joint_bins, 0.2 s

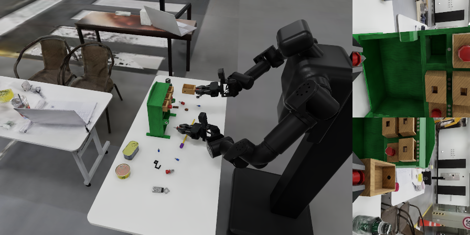R joints -11 -52 52 -119 -47 -1 -51, 473 -173 201, 97 5 -22, 6 -100 1, 20. L joints -35 25 -89 -72 52 -26 47, 527 40 73, 96 -18 -19, -19 -98 -1, 19. Camera 330 950 1042, 17 -70 -69, -97 -24 0

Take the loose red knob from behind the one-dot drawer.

128 128 128 128 128 128 128 22 130 127 127 139 133 124 108 0
